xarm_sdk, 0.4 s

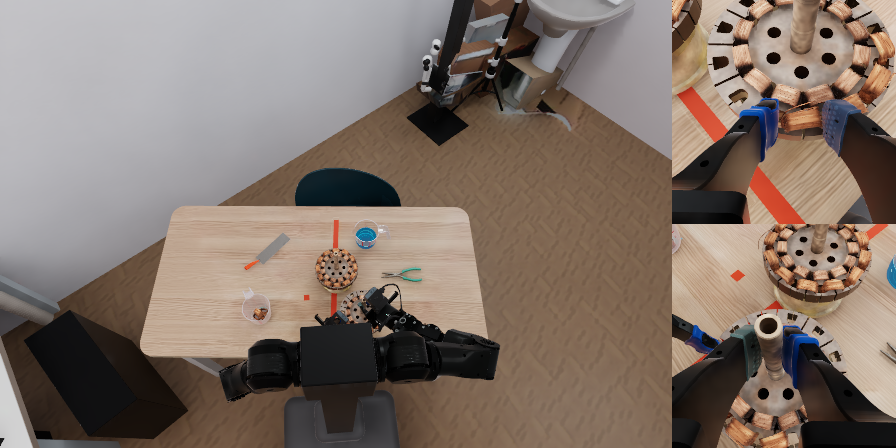R 219 -85 173, 61 55 -57, 67 -74 0, 14. L 174 -35 103, 55 -61 -58, -74 -67 0, 31. Camera -161 -8 1370, 48 -1 -88, -6 -100 -2
right.set_servo_cartesian([218.6, -85.1, 172.8, -179.8, -54.9, 41.9])
right.set_gripper_position(126)
left.set_servo_cartesian([174.4, -35.1, 103.0, -180.0, -54.8, -48.0])
left.set_gripper_position(272)

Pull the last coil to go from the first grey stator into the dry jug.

right.set_servo_cartesian([217.2, -91.5, 166.1, -179.3, -53.2, 40.1])
right.set_gripper_position(0)
left.set_servo_cartesian([175.5, -34.2, 102.3, -180.5, -54.5, -47.0])
left.set_gripper_position(274)
